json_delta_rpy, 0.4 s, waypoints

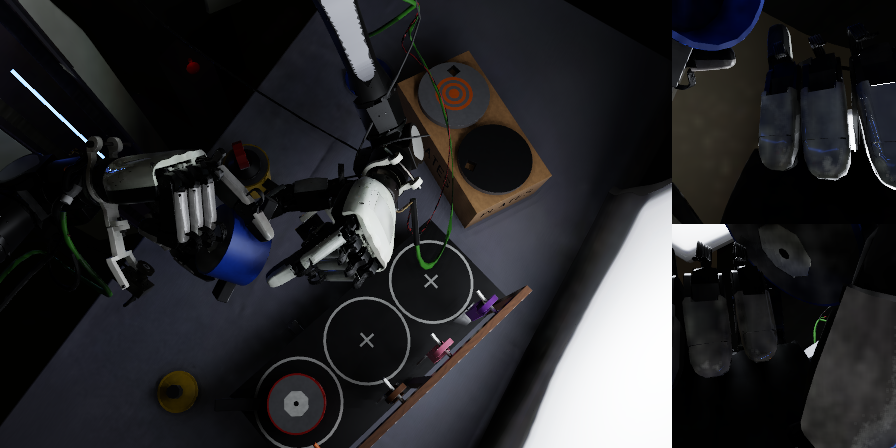R 368 -32 246, 69 30 -65, -40 -59 -70, 78, tips 41 123 72, 44 17 78, 22 74 7, 36 73 -8, 46 74 -26. L 392 2 230, -74 -51 44, 67 -51 54, 90, tips 43 -126 68, 42 -8 73, 24 -71 8, 36 -69 -6, 50 -67 -21. Camera 542 -80 833, -16 23 -96, 82 58 0

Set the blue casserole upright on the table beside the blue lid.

{"right": {"position": {"x": 0.0, "y": 0.0, "z": -0.1}, "grip": 0.36, "thumb": {"thumb_x": 0.0, "thumb_y": -0.2, "thumb_z": 0.0}}, "left": {"position": {"x": -0.2, "y": -7.0, "z": -8.1}, "rotation": {"roll": -1.0, "pitch": 2.3, "yaw": 0.4}, "grip": 0.98, "thumb": {"thumb_x": 0.1, "thumb_y": 0.3, "thumb_z": 0.0}, "index": {"index_x": 0.1, "index_y": -0.3, "index_z": 0.0}}}
